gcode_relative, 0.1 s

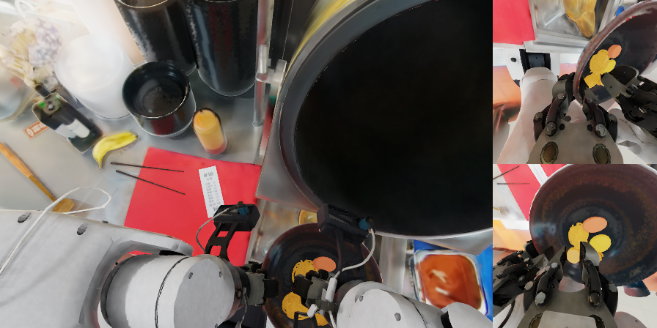R 243 -93 369, 9 21 -97, -1 -98 -21, 24. L 225 -29 358, 11 -46 -88, 20 -86 47, 6. Camera 256 17 872, 30 9 -95, 27 -96 0

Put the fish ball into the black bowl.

T1 G91 G1 X-0.4 Y-2.3 Z11.4 A0.0 B0.0 C0.0 S61.9
T2 G91 G1 X0.0 Y0.0 Z0.0 A0.0 B0.0 C0.0 S0.0
